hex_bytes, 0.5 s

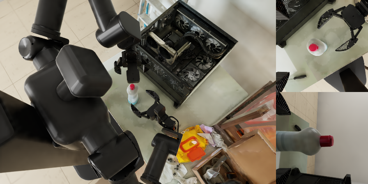R -3 1015 328, -67 21 71, 72 -1 69, 105. L -27 850 399, 0 100 0, -100 0 -9, 105. Camera 1170, 0 94 33, 100 0 0

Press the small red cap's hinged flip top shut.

87E7FD70380080080000075A80478A800800800000
